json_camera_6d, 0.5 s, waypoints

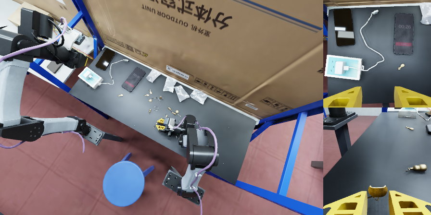R -18 94 825, -95 -23 21, 29 -92 27, 16. L -335 -205 604, 24 -16 96, 86 48 -13, 26. Camera 847, 1 -28 -96
{"right": {"position": [-0.018, 0.094, 0.825], "rotation": [-0.130, -0.322, -0.938, 0.287, -0.918, 0.275], "gripper": 0.016}, "left": {"position": [-0.335, -0.205, 0.604], "rotation": [0.442, -0.859, -0.258, 0.865, 0.485, -0.133], "gripper": 0.026}}

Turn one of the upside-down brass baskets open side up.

{"right": {"position": [-0.019, 0.094, 0.824], "rotation": [-0.131, -0.315, -0.940, 0.273, -0.923, 0.271], "gripper": 0.034}, "left": {"position": [-0.334, -0.206, 0.604], "rotation": [0.445, -0.857, -0.260, 0.863, 0.488, -0.129], "gripper": 0.026}}
